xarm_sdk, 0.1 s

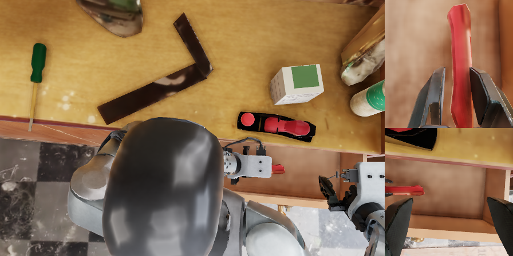R 95 -320 253, 54 6 -84, 11 -99 0, 71. L 107 -176 78, 5 -66 -75, -100 -5 -2, 24. Camera 64 -13 863, 16 2 -99, 13 -99 0
right.set_servo_cartesian([94.6, -319.9, 252.9, -180.0, -32.9, 6.5])
right.set_gripper_position(741)
left.set_servo_cartesian([106.6, -175.5, 78.4, -178.6, -41.3, -87.9])
left.set_gripper_position(250)

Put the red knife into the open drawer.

right.set_servo_cartesian([94.7, -320.1, 252.9, -180.0, -33.0, 6.5])
right.set_gripper_position(729)
left.set_servo_cartesian([104.6, -176.7, 71.5, -178.1, -41.5, -89.2])
left.set_gripper_position(0)
